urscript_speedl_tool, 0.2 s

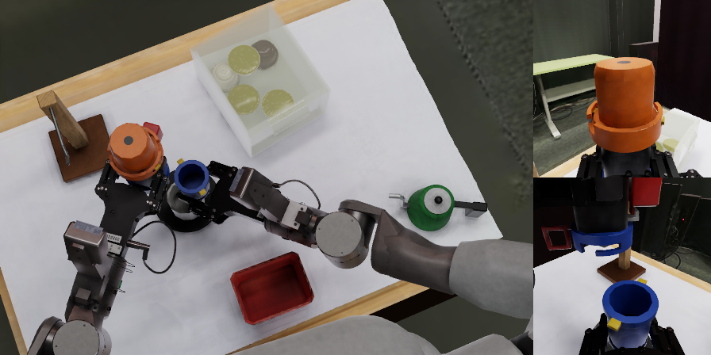R -114 1118 288, -87 29 39, 41 0 91, 46. L -174 983 287, 29 0 96, 96 0 -29, 48. Camera 1214, 0 97 26, 100 0 0

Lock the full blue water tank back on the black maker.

speedl(in_tool([0.027, -0.038, 0.059, 0.16, -0.02, -0.03]), a=5) # right
rq_move(140) # right
speedl(in_tool([0.000, 0.000, 0.000, 0.00, 0.00, 0.00]), a=5) # left
rq_move(133) # left
